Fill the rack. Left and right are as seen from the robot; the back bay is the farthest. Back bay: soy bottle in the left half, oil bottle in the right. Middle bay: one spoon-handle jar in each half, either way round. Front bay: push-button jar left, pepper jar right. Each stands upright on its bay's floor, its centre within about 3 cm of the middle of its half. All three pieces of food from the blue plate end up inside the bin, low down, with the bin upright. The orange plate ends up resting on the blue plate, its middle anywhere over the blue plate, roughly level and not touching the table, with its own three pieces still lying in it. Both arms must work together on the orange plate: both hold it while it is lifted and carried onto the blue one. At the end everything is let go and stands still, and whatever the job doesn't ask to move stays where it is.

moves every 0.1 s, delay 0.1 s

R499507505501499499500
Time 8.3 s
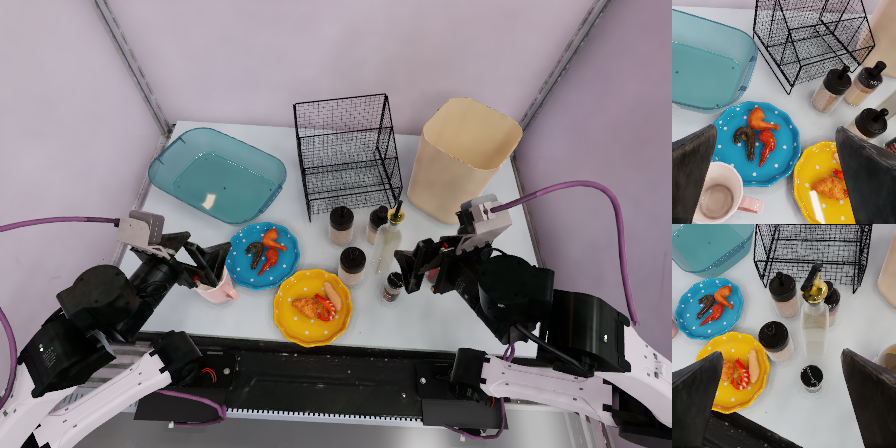C559 R537629320460529587592515537086 L444640328535513593593481468086

R499514509503498499500
R498524517505496498487
R495526521508493499487
R491524524511490500490
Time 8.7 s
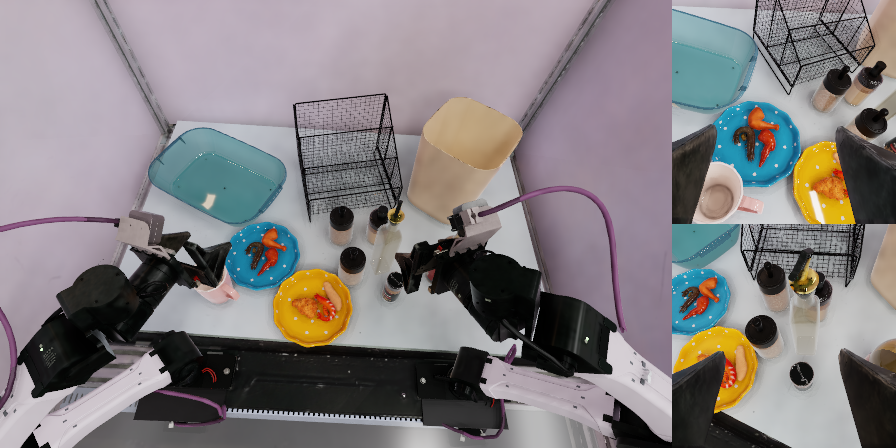C559 R538638323463531587593510536078 L444640328535513593593481468086

R488521524514488501486
R487514521517487503486
R487506518518487504490
R488496514517488505500
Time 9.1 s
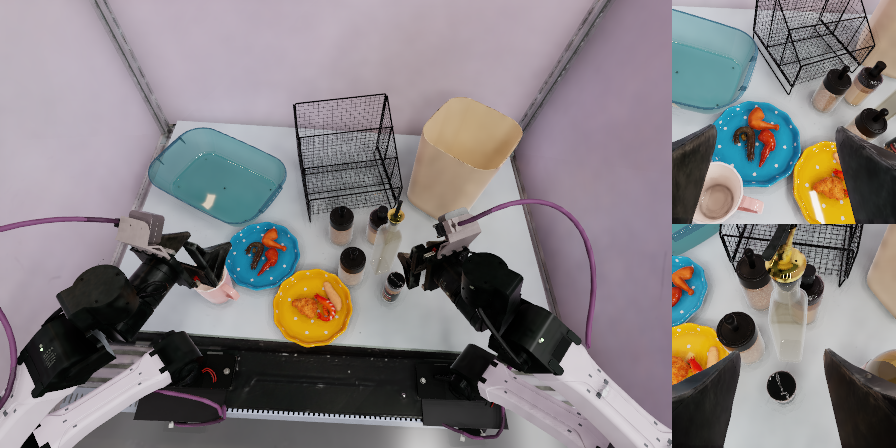C559 R540653331460529587591504540059 L444640328535513593593481468086

R490489512519491507495
R493487510520493509495
R495489509520494509500
R497487508518496508500
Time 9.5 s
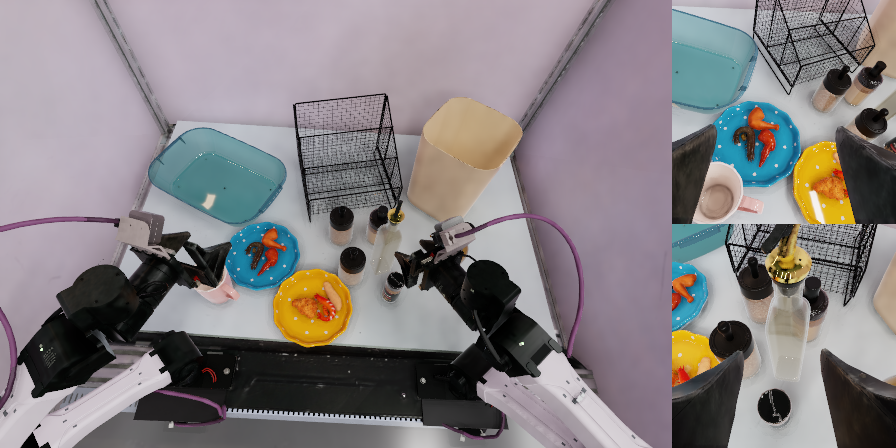C559 R539658334454518587589502547055 L444640328535513593593481468086

R497483508516496508500
R497482506516496508500
R498484506516497508500
R499486506516498508500
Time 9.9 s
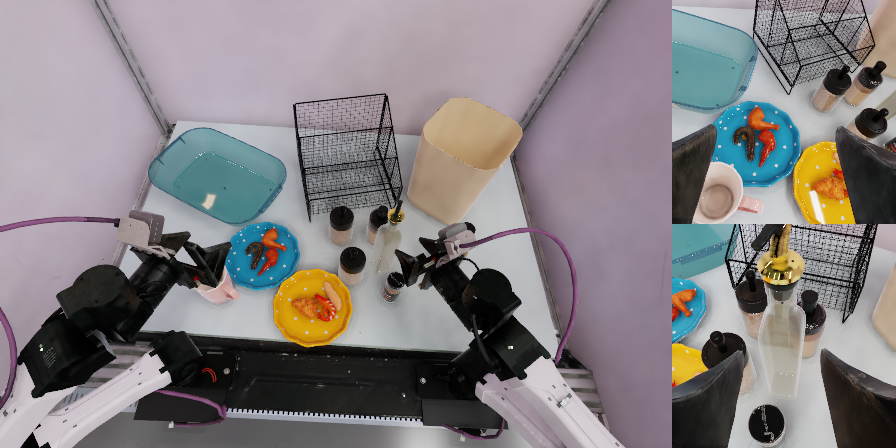C559 R540659336452508588588501548055 L444640328535513593593481468086

R498486504515498508500
R499482503513498506500
R498479501511499505500
R498479501509499504500
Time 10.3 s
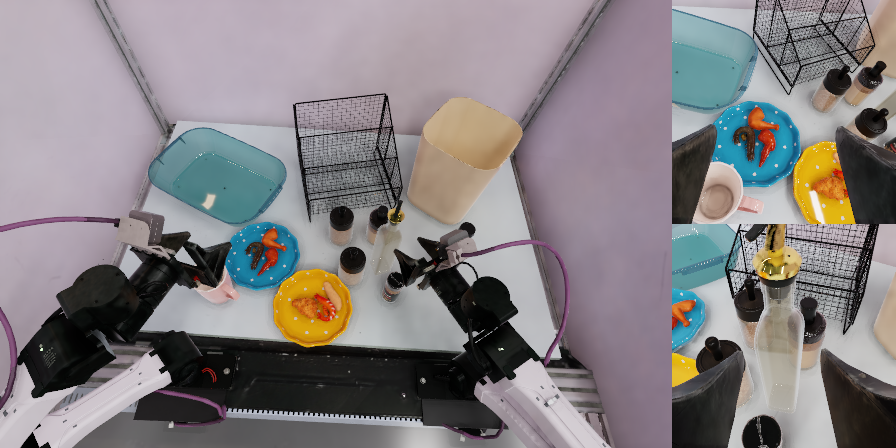C559 R539661338451500587587501549055 L444640328535513593593481468086

R499482500507499503500
R500486500506499503500
R499489500505499502500
R500492500504500501500
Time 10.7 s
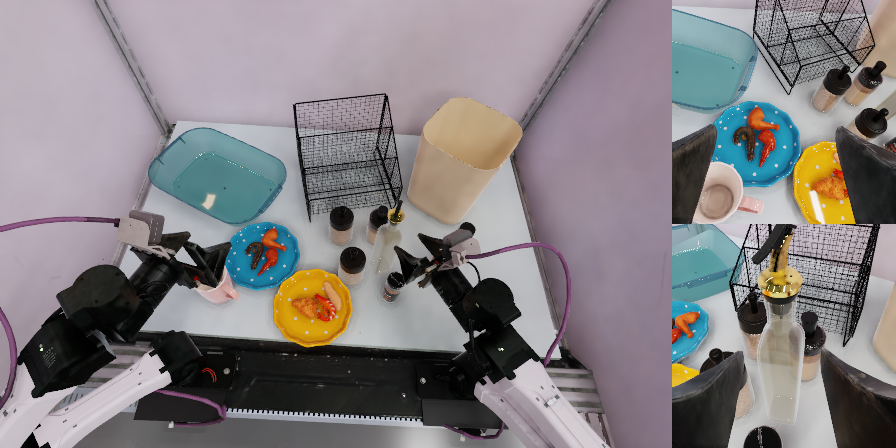C559 R539657338450494587587501550055 L444640328535513593593481468086

R500497501
hold
R500503500
R500504500
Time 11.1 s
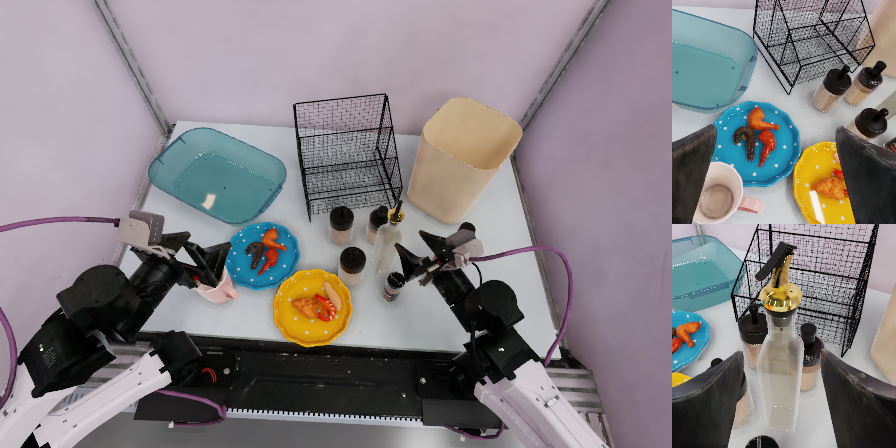C559 R539655338450490586587500550055 L444640328535513593593481468086

R500503500
R501503500
R500502500
R500502500
R500502500
R501502500
R497503506
R493504512
R488505519
R487502521
R488496519503500502500
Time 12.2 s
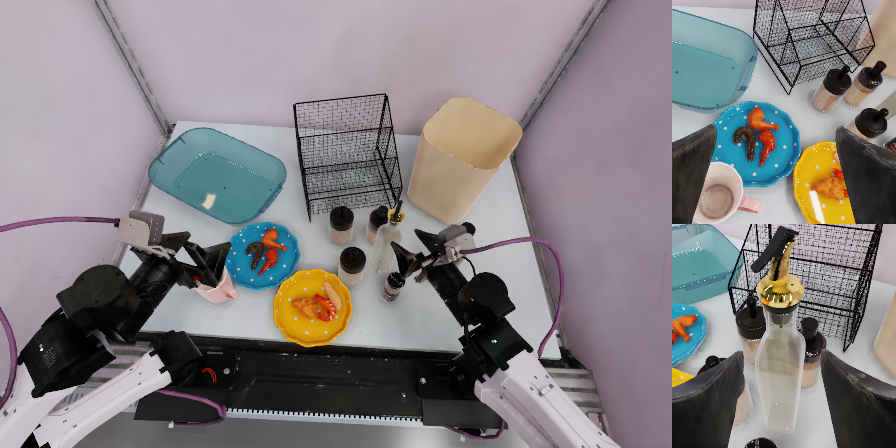C559 R537659341450496587587500550055 L444640328535513593593481468086

R490489515505500504500
R491484512506500505500
R494484508506500504500
R494485507505500504500
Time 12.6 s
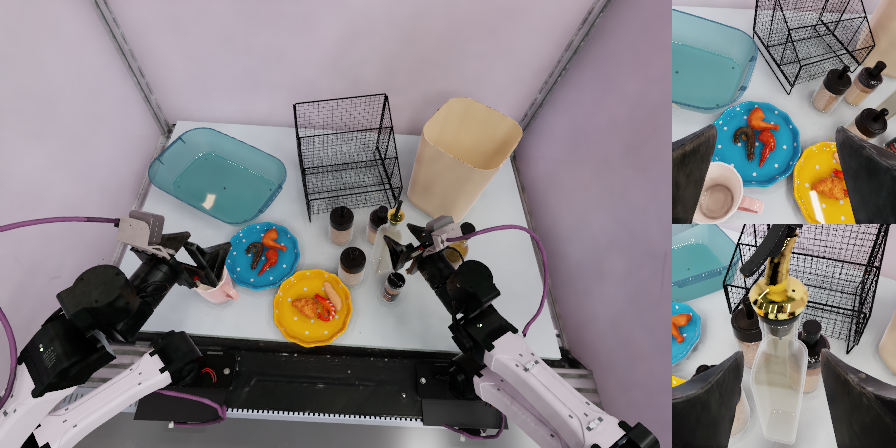C559 R534662346450498587587500550055 L444640328535513593593481468086

R494485507505500504500
R494486508505500504500
R493488509504500503500
R494486508504500503500
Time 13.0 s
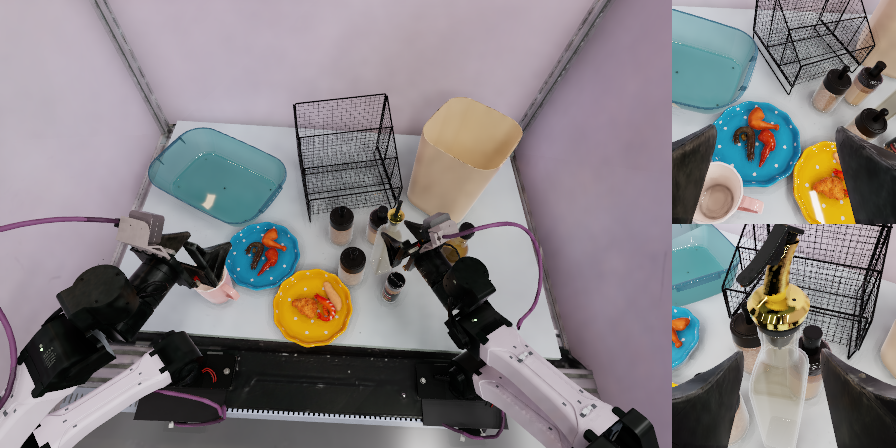C559 R533662348450497587587500550055 L444640328535513593593481468086

R495484506505500504500
R496481504505500504500
R497480502506500504500
R498480501505500504500
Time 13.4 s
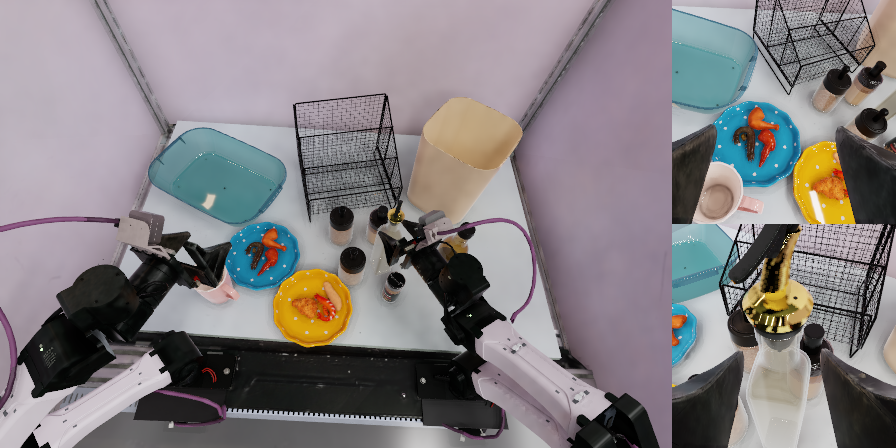C559 R532664350450498587587500550055 L444640328535513593593481468086

R498481501505500504500
R498482501505500503500
R498483501504500503500
R498485501504500503500
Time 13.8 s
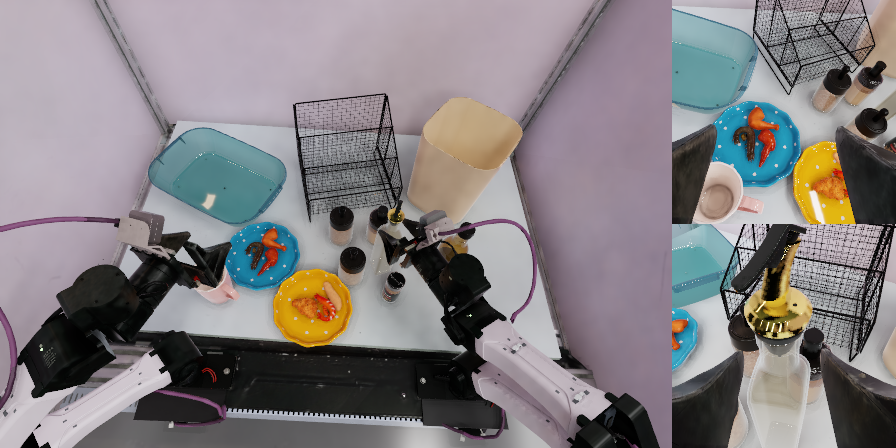C559 R532663350450496587587500550055 L444640328535513593593481468086

R499488501503500502500
R499493501
R500497500
hold
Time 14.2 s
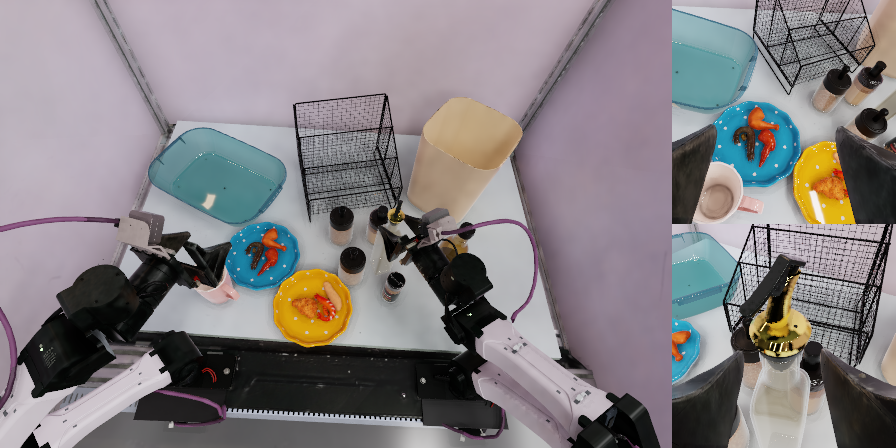C559 R532659350451492587587500550055 L444640328535513593593481468086

hold
R500502500
R500502500
R500502500
R500502500
R500502500
R500502500
R500502500
R500502500499500500460
R500502500499500500460
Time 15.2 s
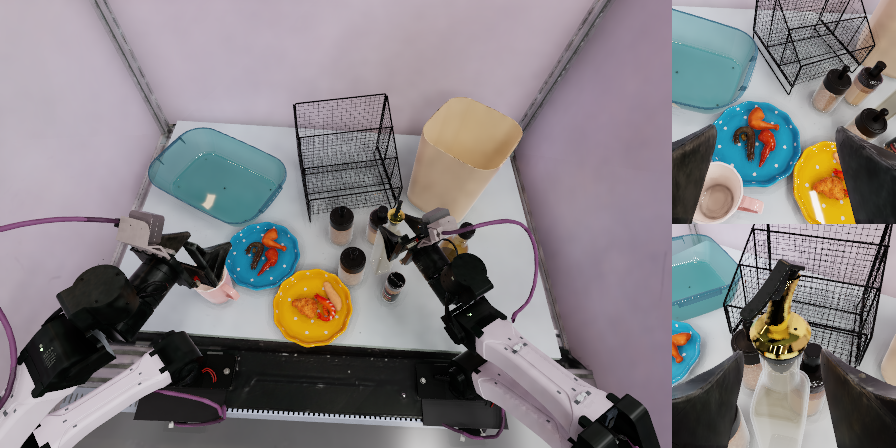C559 R532659350451492587587500549049 L444640328535513593593481468086

R500502500499500500472
R500502500499500500489
R500502500499500500489
R500502500499500500489
R500493500
R500484500
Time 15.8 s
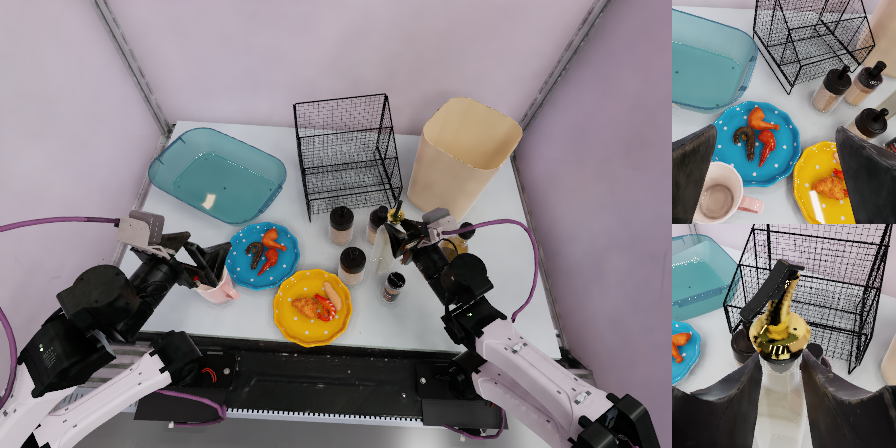C559 R532659350451492587587500549027 L444640328535513593593481468086

R500464500
R500443499
R500422500503500502490
R499408500505500503490
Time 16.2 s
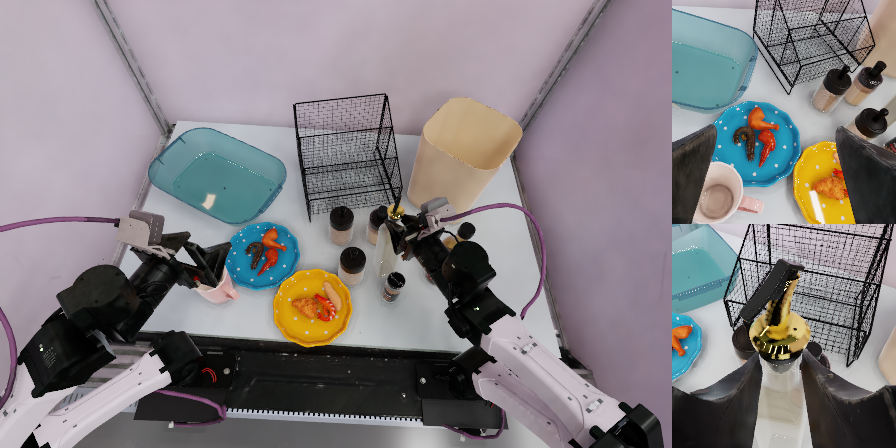C559 R532653351451500587587500549027 L444640328535513593593481468086

R499408503504500502490
R497415507501500501490
R495426517499501499490
R495431524
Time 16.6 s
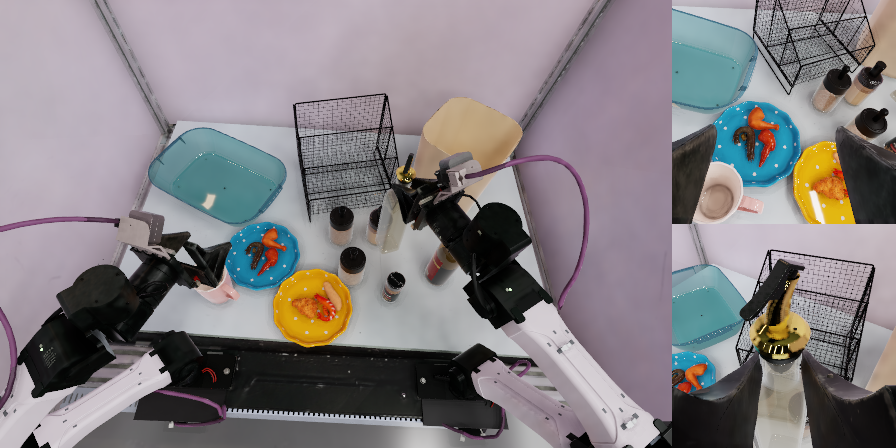C559 R531624352451496587587500549027 L444640328535513593593481468086

R495437535501503500490
R496438543505503501490
R497449545507504503490
R498457544509503503490
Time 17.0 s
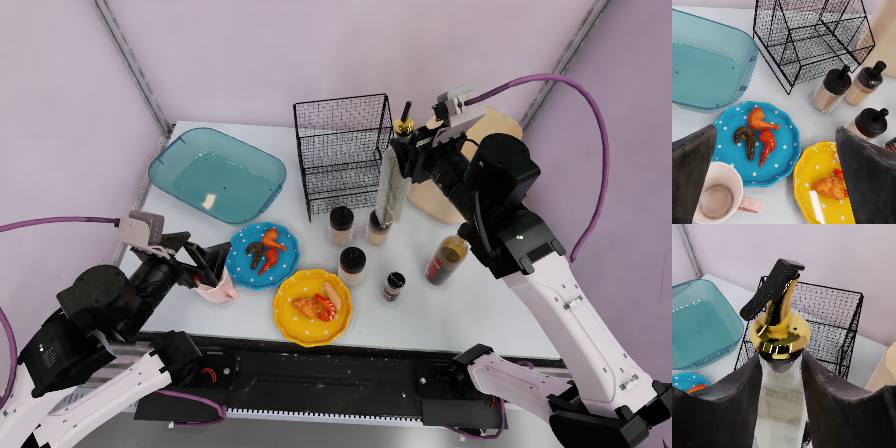C559 R528607364453500588588500547027 L444640328535513593593481468086

R498462540510502504490
R499464529511501504490
R499462530513501505490
R499461533516502505490
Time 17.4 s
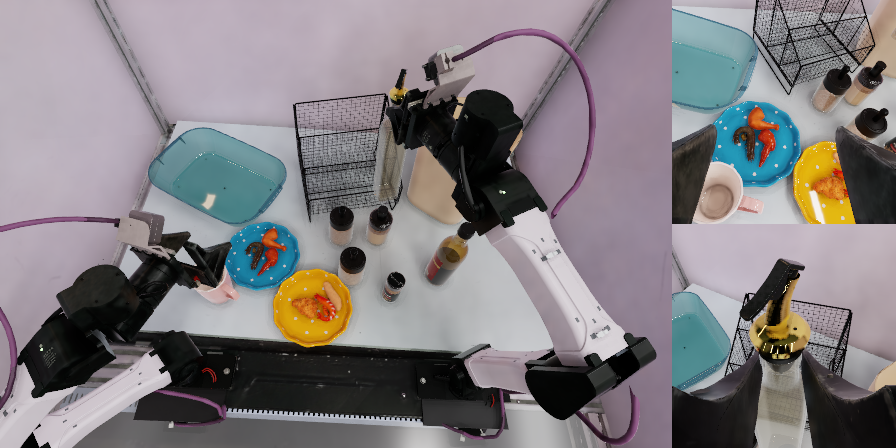C559 R527605377457502590590500543027 L444640328535513593593481468086

R498456541518502506490
R500456534518502506490
R501456535519502506490
R501455534520502507490
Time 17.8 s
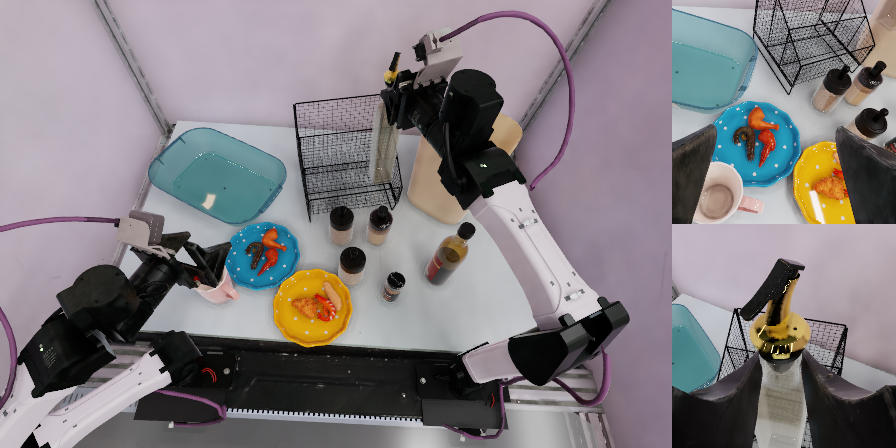C559 R525606389459501591591500541027 L444640328535513593593481468086

R500451540522503507490
R502452533521502507490
R502456533520503506490
R503456534520503506490
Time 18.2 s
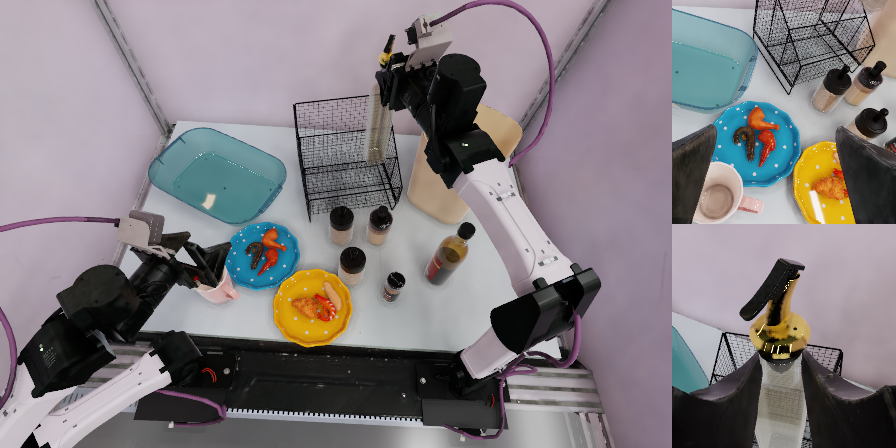C559 R524605401461496592592500539027 L444640328535513593593481468086

R503453539521504506490
R504454531520503506490
R506460529519503505490
R507462524517504505490
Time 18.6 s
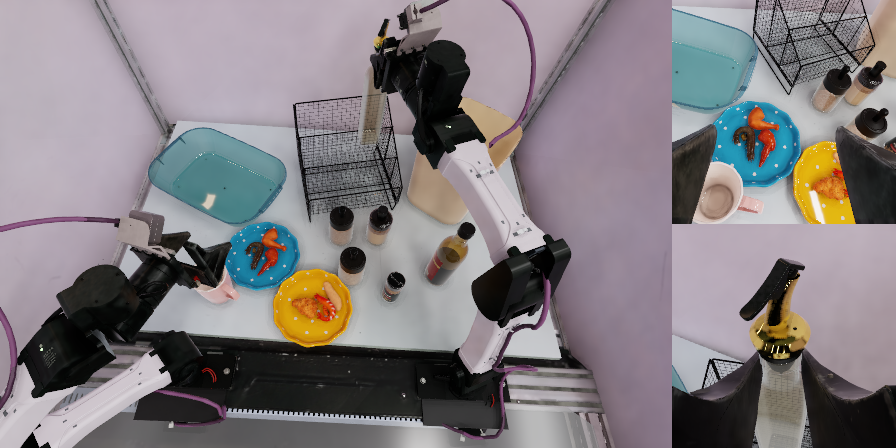C559 R522605414463491592593500537027 L444640328535513593593481468086

R508459524518504505490
R508460521518504505490
R510461517517504504490
R511461513516504504490
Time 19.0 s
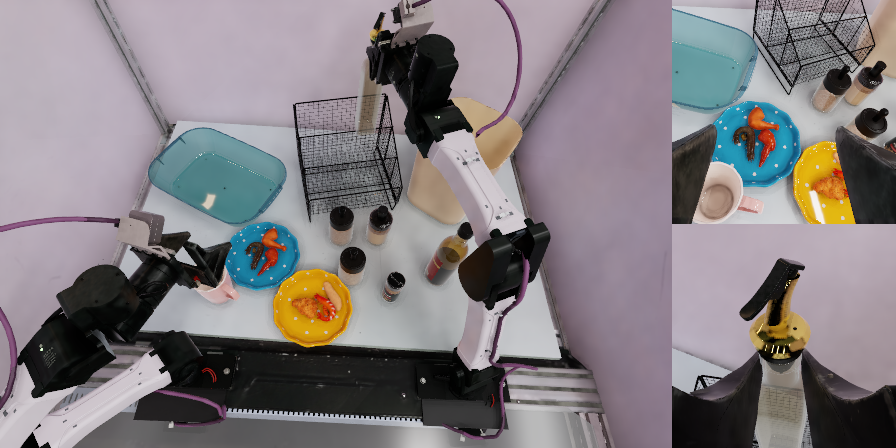C559 R520606422464488593593500536027 L444640328535513593593481468086

R512462508515504504490
R513463504515504504490
R513466502514504503490
R512467503513504503490
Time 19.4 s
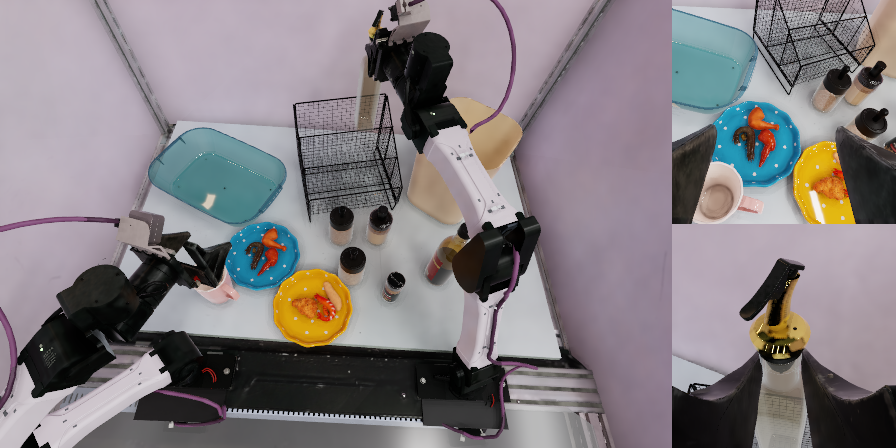C559 R520607426465488593594500535027 L444640328535513593593481468086

R512470504513504503490
R511470504513503503490
R512467502513503503490
R512464500514503503490
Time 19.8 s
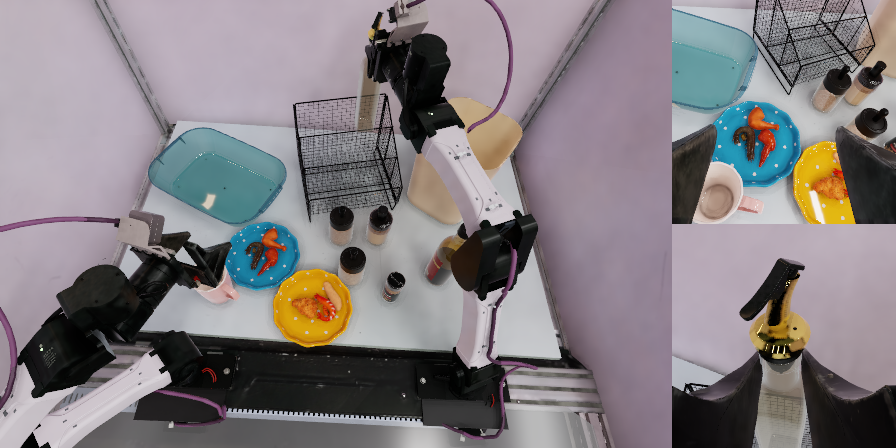C559 R520609427466489593594500534027 L444640328535513593593481468086

R512462499514503503490
R512461498514503503490
R512461498514503504490
R511462498514502504490
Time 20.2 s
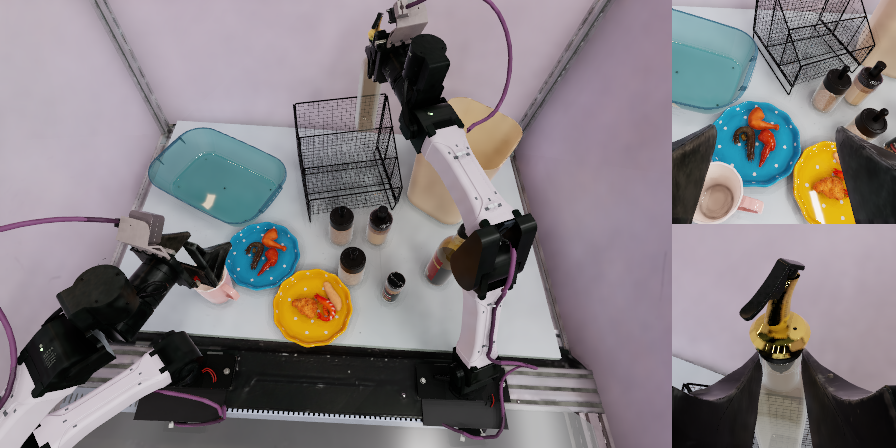C559 R521609427467488594594499533027 L444640328535513593593481468086

R509466498512502504490
R505472497510501503490
R501479496507500502490
R498487496505499501490
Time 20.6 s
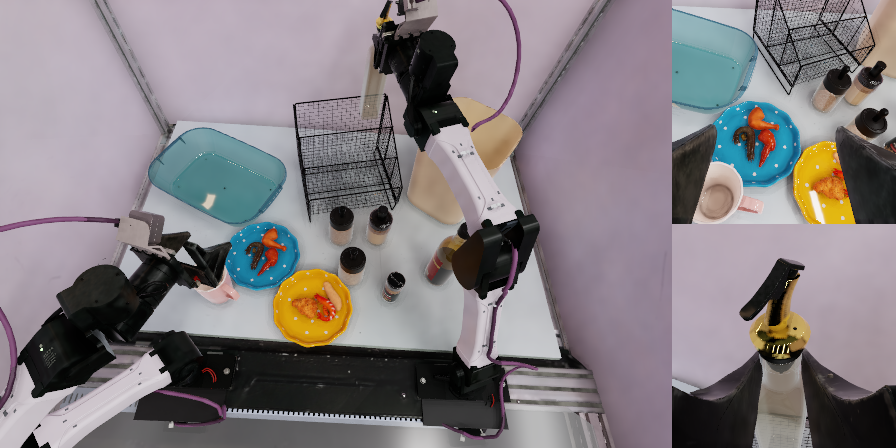C559 R524602428470480593595498531027 L444640328535513593593481468086

R498494497
R498499498
R498501498
R498502498
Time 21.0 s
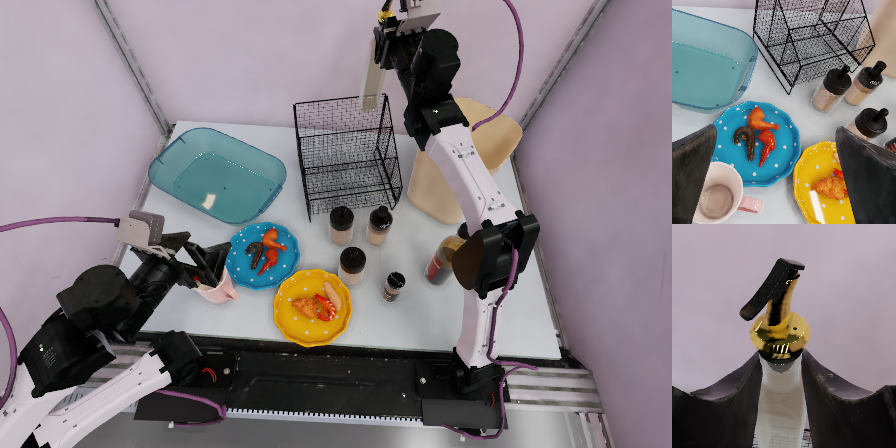C559 R524599428470476592595498530027 L444640328535513593593481468086

R498503498
R498503498
R499502499
R499503499
R500503499
R499503499
R499503499
R499508502
R499513505
R499517508
R499517510
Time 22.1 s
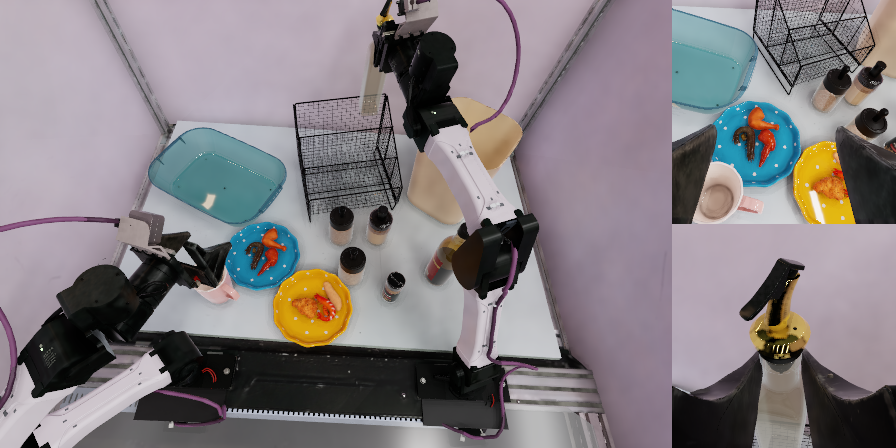C559 R523603428469478593595498531027 L444640328535513593593481468086

R498516511501500501490
R498518512500500501490
R498522514498500500490
R498528517496500500490
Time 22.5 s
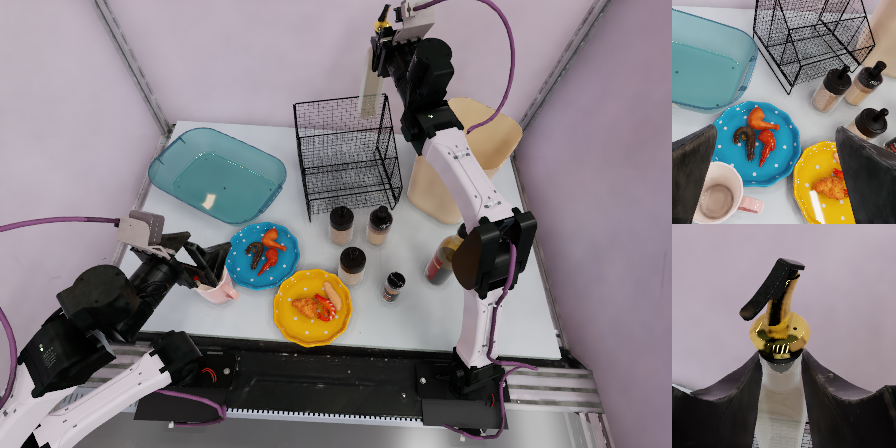C559 R523605429469478592595498531027 L444640328535513593593481468086

R497535519494500499490
R497541522493501499490
R497549526490501498490
R496554528489501498490
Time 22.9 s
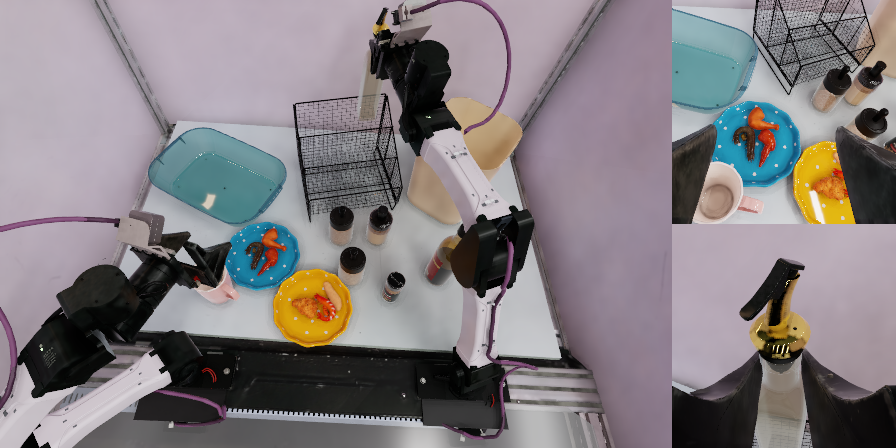C559 R522608431469480593595497532027 L444640328535513593593481468086

R497560528488501498490
R498563525488501499490
R499550519491501500490
R501551514493501500490
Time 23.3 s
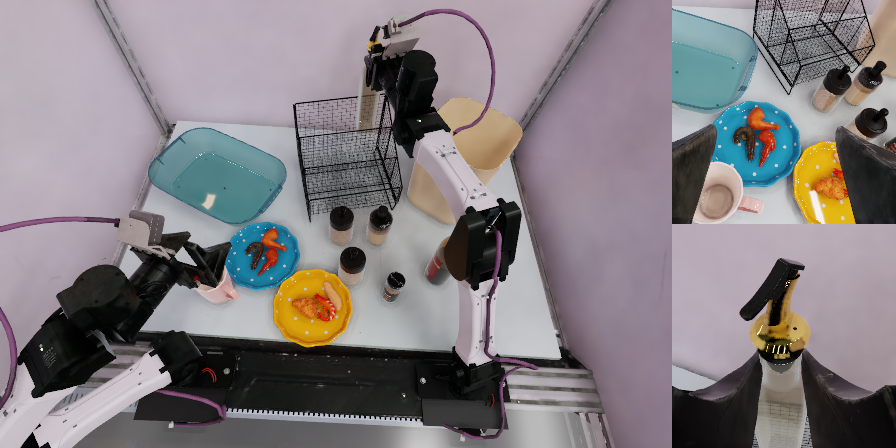C559 R521621436468488594595497531027 L444640328535513593593481468086

R501554511495500501490
R501556510496500501490
R501549508498500502490
R502533507
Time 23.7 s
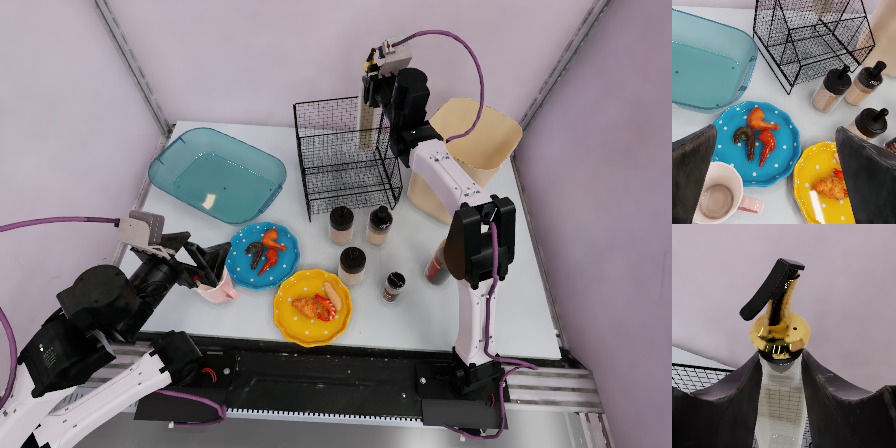C559 R521636437468495595595498532027 L444640328535513593593481468086

R501522507503501504490
R501518507502501504490
R501518507501501503490
R501520507
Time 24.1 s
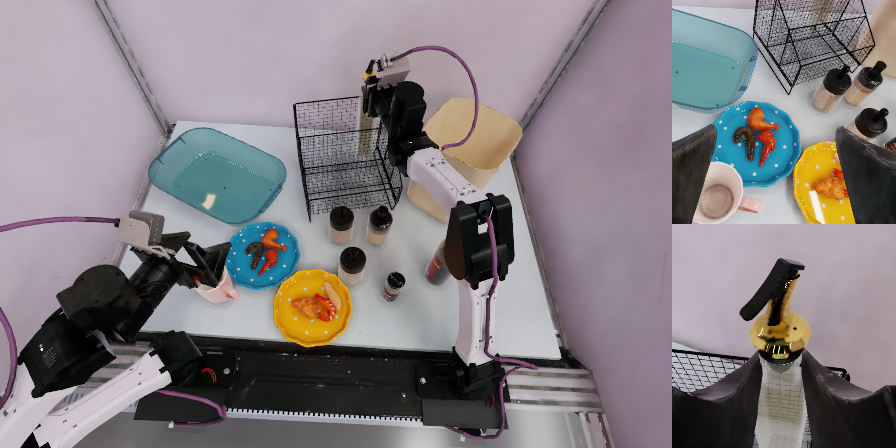C559 R521641437468493595595498532027 L444640328535513593593481468086

R501521507
R501523507
R501525508
R501527508
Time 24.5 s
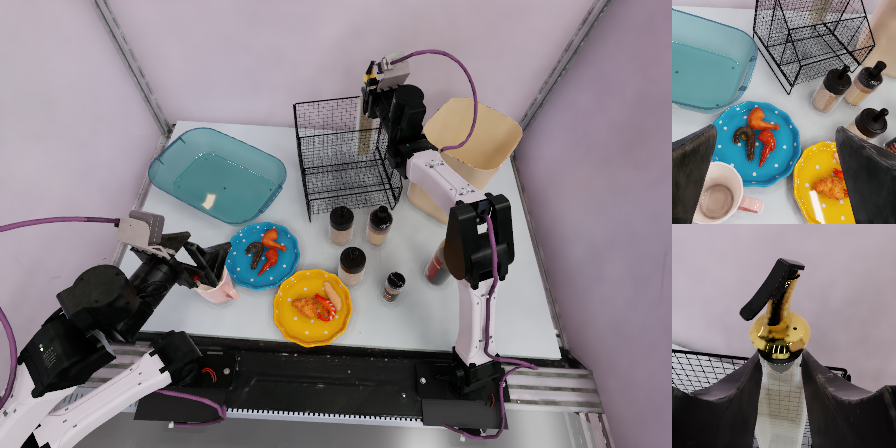C559 R521641437468491594595498532027 L444640328535513593593481468086

R501527508
R501526508497501502490
R501525508497501502490
R501524508497501501490
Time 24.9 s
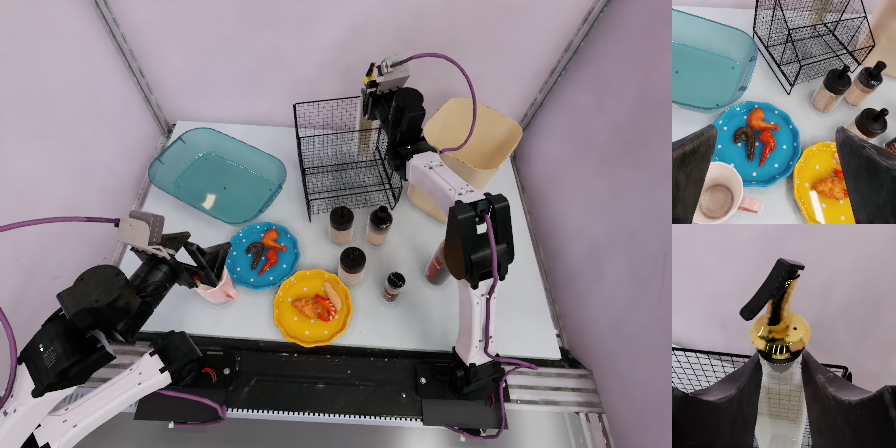C559 R521642436468491594595498532027 L444640328535513593593481468086

R501523508497501501490
R501523508497501501490
R501522507497501501490
R502516505497500501490
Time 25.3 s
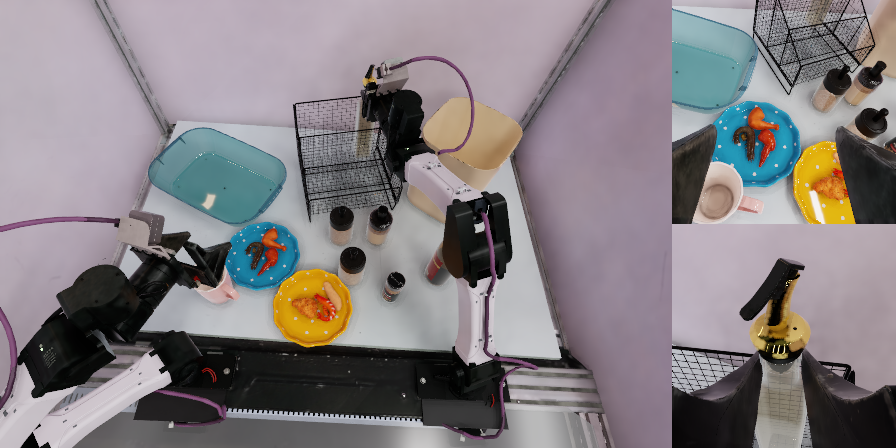C559 R521645438468491594595498532027 L444640328535513593593481468086

R502506502
hold
hold
R498499499
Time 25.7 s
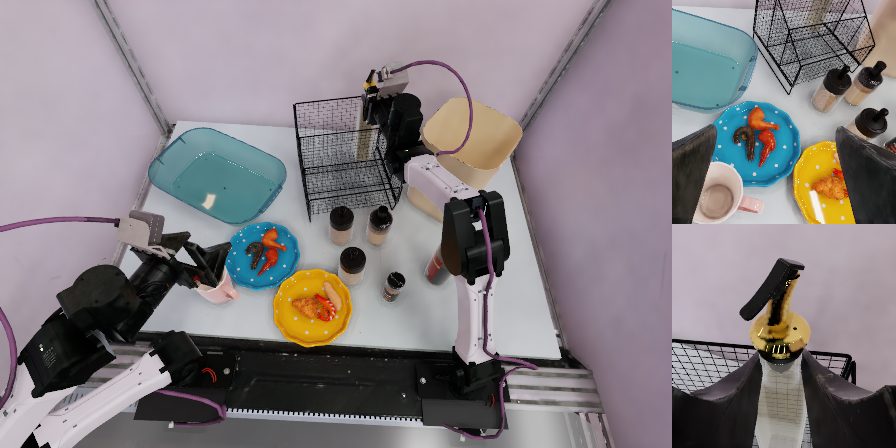C559 R522649439469492595595500531027 L444640328535513593593481468086

hold
R499499499
R499499499
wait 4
R499499499500500500520
R499499499500500500520
R499499499500500500517
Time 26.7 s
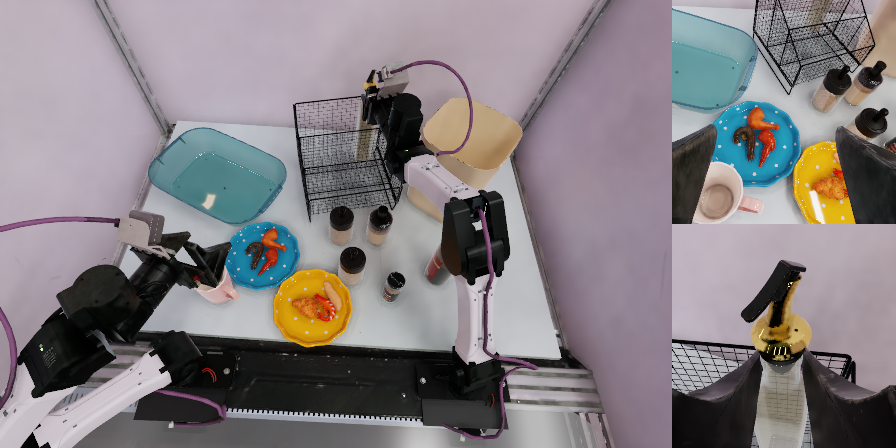C559 R522648439469491595595500531036 L444640328535513593593481468086

R500504500
R501506500497500499500
R501506500497500499500
R500506499497500499500
R502504491497500499500 L509501501501503501500
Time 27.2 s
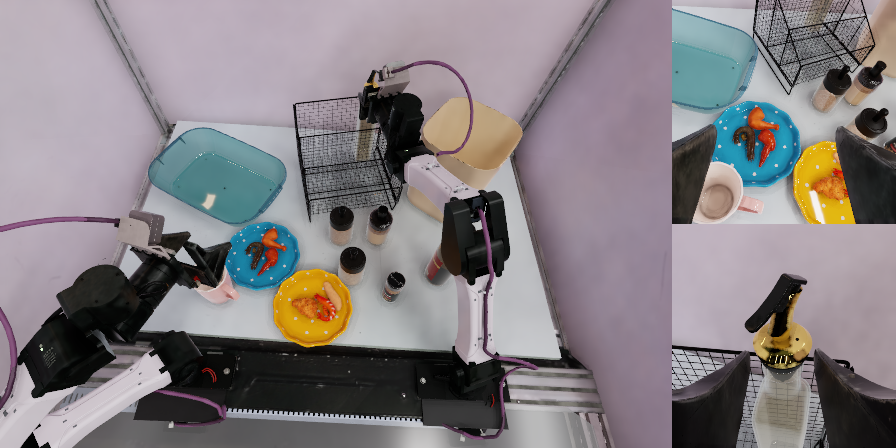C559 R522647439469490595595500531045 L444640328535513593593481468086

R505500483 L517502503501505501500
R513494473496502499500 L530504505502508502492
R518485466496504499500 L539506509503509503492
R521477463496505499500 L545506511505509503494
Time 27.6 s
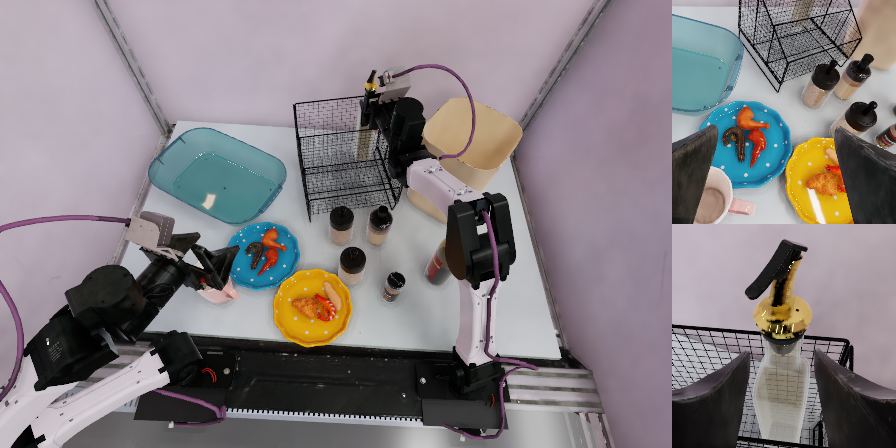C559 R523649434469495595595500531045 L450641327542513590590482461082

R517481473497505499500 L531501510505505501500
R523490478494507499500 L530497509507504500494
R528502481489509498500 L532493508508504498494
R534512478484511496500 L541495509508506498500
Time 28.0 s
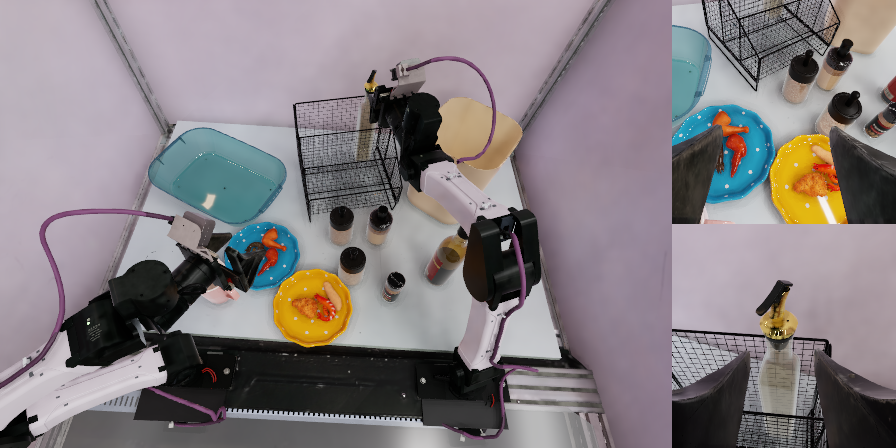C559 R527638425471494596596500529045 L462645329550513586587486452076

R530511481485510496500 L536498508506505499500
R537508479487510497500 L535497508506504499495
R541509478488509497500 L537494506507504497495
R545513475488508497500 L543494505508505496500
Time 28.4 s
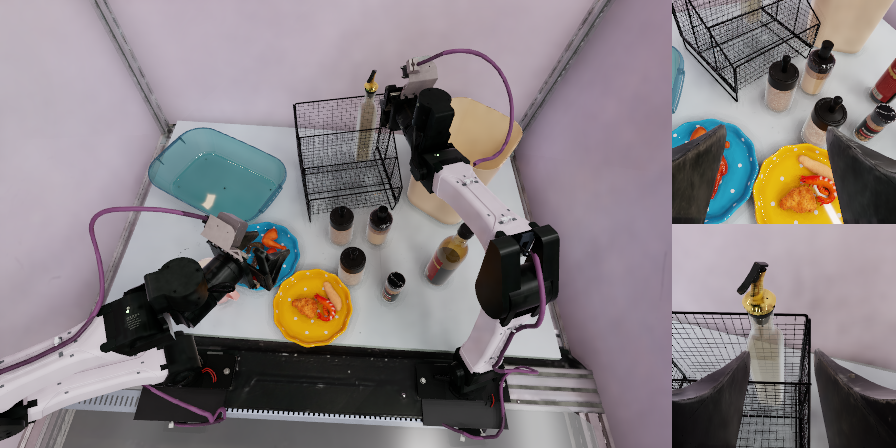C559 R534636418477504597597501523045 L473647330556512582583490445071

R538513480490507498500 L535497505507503497500
R537513479491505498500 L535497506507502496500
R535513478491503498500 L535493505508501495500
R539517474491501498500 L541491505508502493500
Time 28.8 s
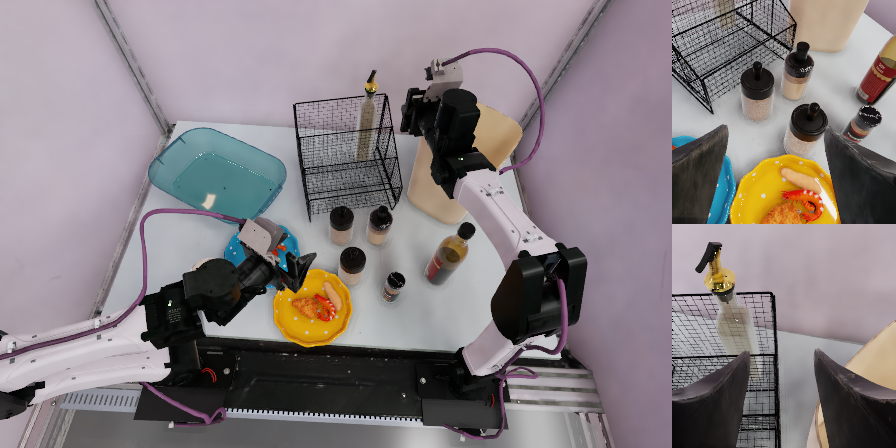C559 R546635411484510598599501516045 L486650331560510579580493440069

R532514479492501498500 L533490504507501494500
R530512478494499498500 L533493505507500494493
R528513478494498498500 L534490504508500493493
R534518475493497498500 L540486504509500491495
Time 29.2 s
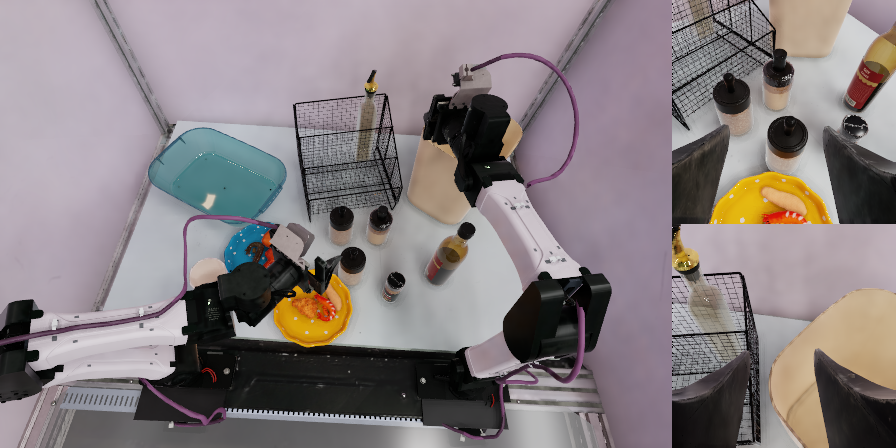C559 R557634404486514598599502514045 L499653331563507577577495437065

R530516480494498498500 L533487504507500493500
R529514480495497498500 L534482504507500491500
R526515479495495498500 L537474505508500489500
R531518475494494497500 L544474505509500488500
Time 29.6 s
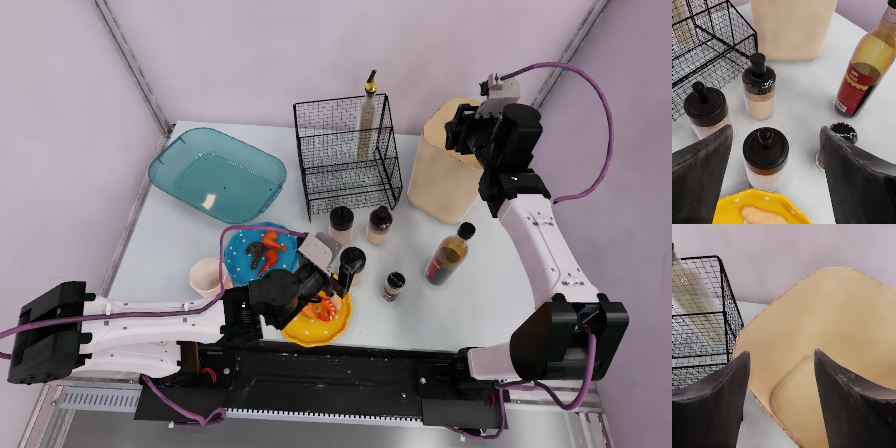C559 R568634397487517598599503513045 L510657332565505576576497435063

R527517480495496497500 L536480504507500491500
R526515479496496498500 L535481503507500491495
R524516479495495498500 L537479504507500491495
R529519476494495498500 L544479504508501490500
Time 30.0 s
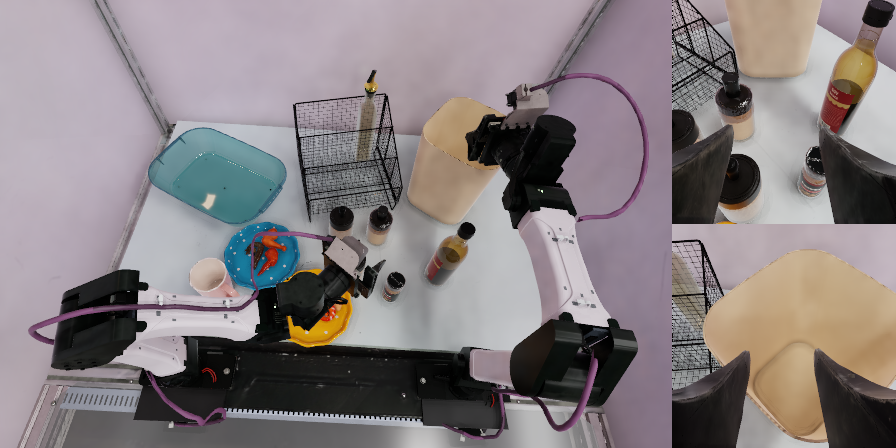C559 R578634390486518597599502514045 L522658332567499575575498433060

R527517480495496498500 L536484503507501492500
R525518479495496498500 L535486503507501493500
R524519478495496499500 L538483503507501492500
R529519476494496499500 L546482504507502492500
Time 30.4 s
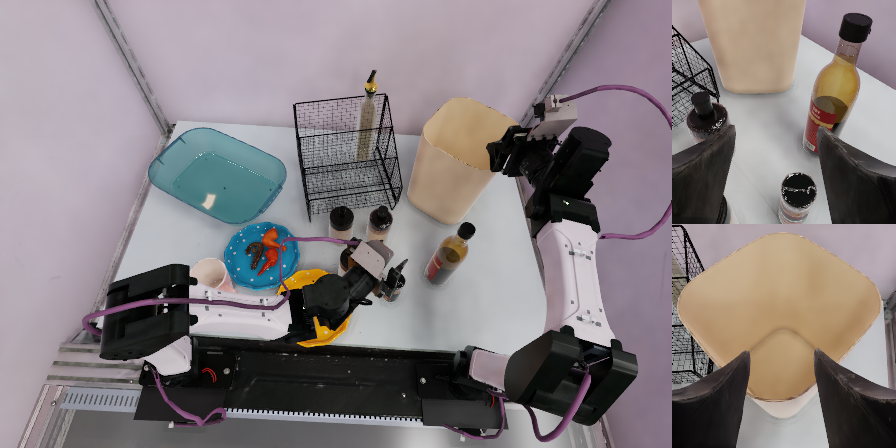C559 R588635383486519597599502514045 L534659333567494574574499432059

R525518480494497499500 L537486502506502494500
R522518481494498499500 L534489502506502495500
R517518482494498499500 L531487501506503495500
R518516482495499499500 L534486501506503494500
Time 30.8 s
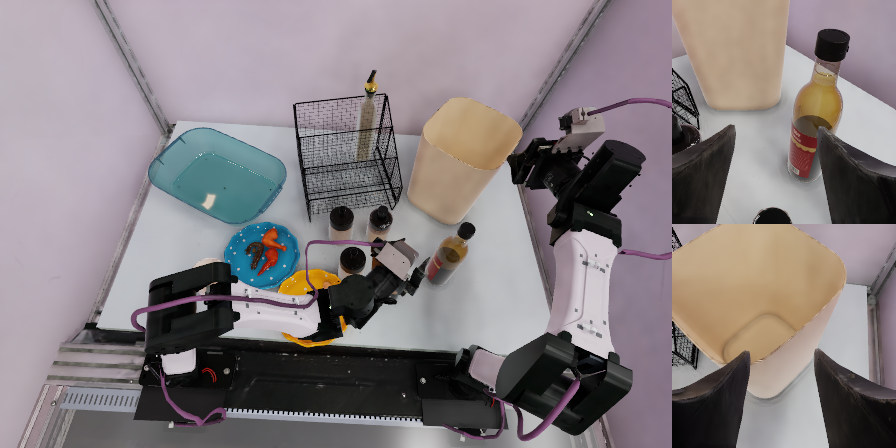C559 R598636377487521597599502512045 L545660335568489573573499432059

R519515483495500500500 L531488499505504495500
R515516486495500500500 L526489498505504496500
R510517490495499501500 L521488497504504496500
R507517492495499500500 L518487497504503496500
